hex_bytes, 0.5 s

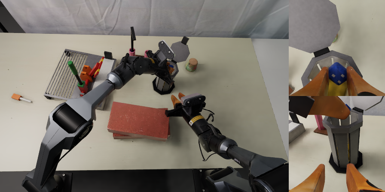R 167 704 317, -35 40 85, 94 14 32, 30. L 138 675 435, 65 65 38, 52 -1 -86, 26. Camera 847, 5 91 41, 100 -5 0

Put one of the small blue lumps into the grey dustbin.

7FE7FD80280A7FD802B248077FE7FC800800800FFF
